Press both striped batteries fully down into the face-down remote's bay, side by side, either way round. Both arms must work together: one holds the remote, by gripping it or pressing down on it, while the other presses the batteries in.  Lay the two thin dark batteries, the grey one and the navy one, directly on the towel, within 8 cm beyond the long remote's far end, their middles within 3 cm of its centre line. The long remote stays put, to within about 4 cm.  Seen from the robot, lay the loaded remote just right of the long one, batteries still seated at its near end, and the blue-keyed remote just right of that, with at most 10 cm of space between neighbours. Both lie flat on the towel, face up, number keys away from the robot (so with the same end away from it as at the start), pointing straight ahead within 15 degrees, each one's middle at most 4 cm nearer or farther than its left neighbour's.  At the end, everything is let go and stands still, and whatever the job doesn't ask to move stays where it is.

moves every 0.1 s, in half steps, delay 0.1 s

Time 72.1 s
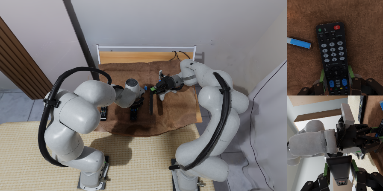C560 R521733393411500454500600500050e597656335 L490778381501600499600499498048e440634311

L502502502502498500515
L500504500502500500515
L498504500500500502509
L500498502
L502490502
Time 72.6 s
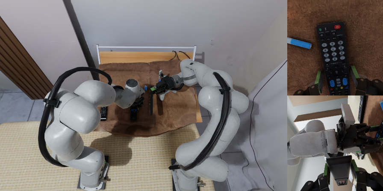C560 R521733393411500454500600500050e597656335 L490779382500600500600500499063e440634310

L500460500
L498434498
L501448496
L501484496
L500514498
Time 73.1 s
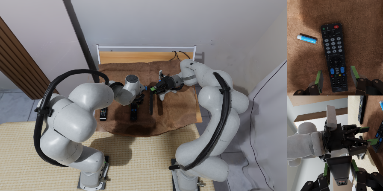C560 R521733393411500454500600500050e597656335 L490769382499600499600501499063e439632304

L502506500
L500496500
hold
hold
hold
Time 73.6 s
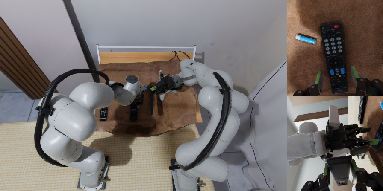C560 R521733393411500454500600500050e597656335 L490769382500600499600500499063e439632304

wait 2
L504474501501500496500
L506448499
L509444495500500482500
L511462493498500467500
L511482495497500459500
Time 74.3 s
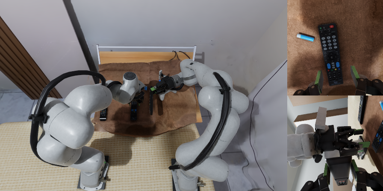C560 R521733393411500454500600500050e597656335 L493760381513599499599487499063e437630297

L511480495499502462500
L521470493499502462500
L519472490499502460500
L515474492499502460504
L519472494499502460500
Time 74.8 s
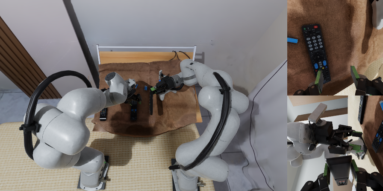C560 R521733393411500454500600500050e597656335 L496755381546589498589454499063e434629292

L519470494499502460505
L517472494499502460500
L517472494499500462500
L517472494499500462500
L517470494499502462500
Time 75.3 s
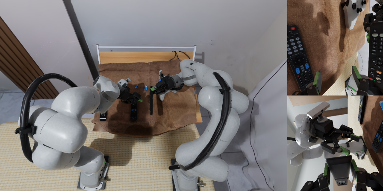C560 R521733393411500454500600500050e597656335 L501749380572570497570428499069e431629293

L515472494499502460500
L515474496499502460500
L517474496499500460500
L517472496499502462500
L517472496499502462500
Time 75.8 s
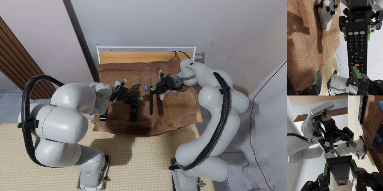C560 R521733393411500454500600500050e597656335 L505741379592540496540408499069e430630298

L514472498499502462505
L514474498499500462505
L514472498499500462505
L517470496499500460500
L508484499501502476500
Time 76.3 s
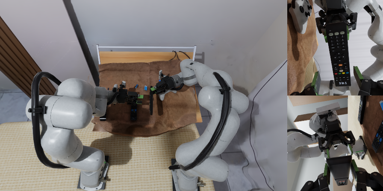C560 R521733393411500454500600500050e597656335 L510733377600502496502400500074e431633310

L502498500501502494500
L500496502
L500492498
L501500496
L501500496
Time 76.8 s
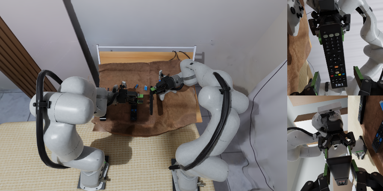C560 R521733393411500454500600500050e597656335 L510733378600500495500400500074e432634313

hold
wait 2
L523498497
L539498495
L547500498
L536502501
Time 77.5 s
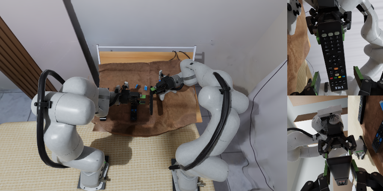C560 R521733393411500454500600500050e597656335 L516733376600500494500400500074e433634313

L524500503
L522502501
L520502503
L518502502
L512502504
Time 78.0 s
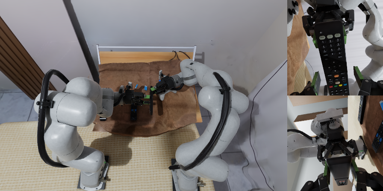C560 R521733393411500454500600500050e597656335 L521732376600500494500400500074e435634313

L512502502
L514502502
L514502502
L508504503500498500460
L502502502500498500460
